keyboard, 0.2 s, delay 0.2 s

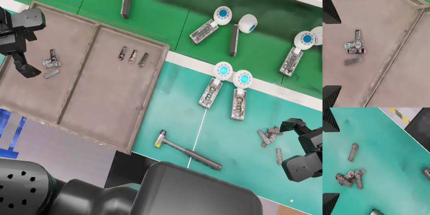R 382 762 13, 0 100 0, -41 0 91, 108. L -408 755 298, 0 100 0, 21 0 -98, 108. Camera 862, -1 98 18, 100 1 0

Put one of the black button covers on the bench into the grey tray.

R> d2 s7 q17 x46
